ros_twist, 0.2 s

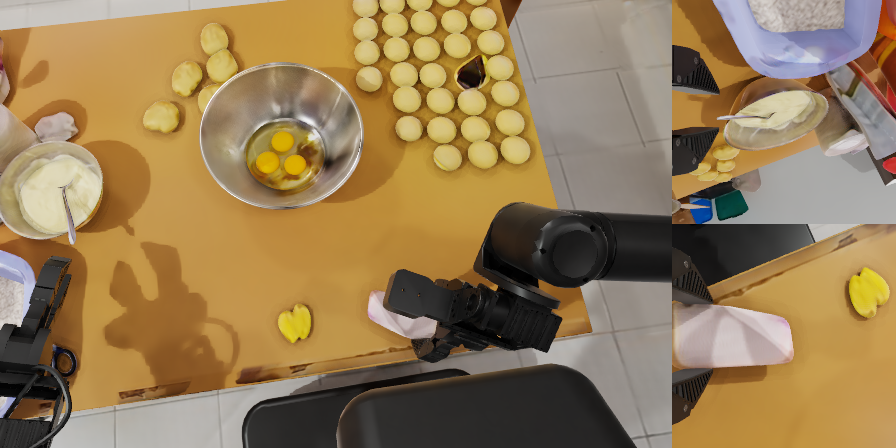R 220 -91 44, 9 19 -98, 91 -42 0, 62. L 365 446 102, 88 -6 -48, 42 -40 82, 32. Camera 133 62 862, 31 -4 -95, -14 -99 0

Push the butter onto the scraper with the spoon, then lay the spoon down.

right_twist: {linear: {x: -0.145, y: 0.202, z: 0.000}, angular: {x: 0.02, y: -0.01, z: 0.32}}
right_gripper: {position: 0.050}
left_twist: {linear: {x: 0.000, y: 0.000, z: 0.000}, angular: {x: 0.00, y: 0.00, z: 0.00}}
left_gripper: {position: 0.032}
